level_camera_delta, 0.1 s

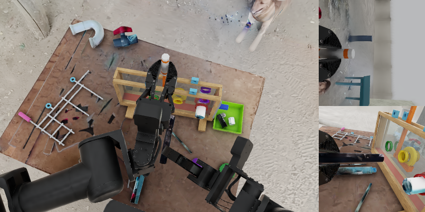R 28 741 174, -65 51 56, 54 83 -12, 19. L 13 576 353, 20 3 98, 98 1 -20, 18. Camera 845, 0 92 39, 100 0 0

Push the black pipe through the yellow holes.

R510496513503500508481 L500500500500500500482
